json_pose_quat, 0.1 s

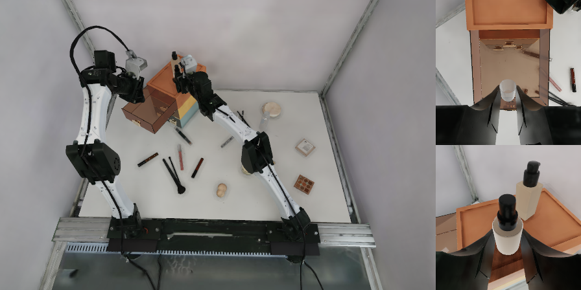R 580 165 257, 78 63 0, 63 -78 0, 37. L 447 299 276, 58 -37 -73, -52 -85 2, 21. Camera -196 -7 989, 52 0 -86, 2 -100 1
{"right": {"position": [0.580, 0.165, 0.257], "rotation": [0.238, -0.667, -0.236, -0.666], "gripper": 0.037}, "left": {"position": [0.447, 0.299, 0.276], "rotation": [0.109, 0.895, -0.249, 0.354], "gripper": 0.021}}

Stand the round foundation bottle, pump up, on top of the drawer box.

{"right": {"position": [0.581, 0.164, 0.260], "rotation": [0.237, -0.666, -0.237, -0.667], "gripper": 0.000}, "left": {"position": [0.450, 0.307, 0.275], "rotation": [0.094, 0.896, -0.242, 0.360], "gripper": 0.000}}
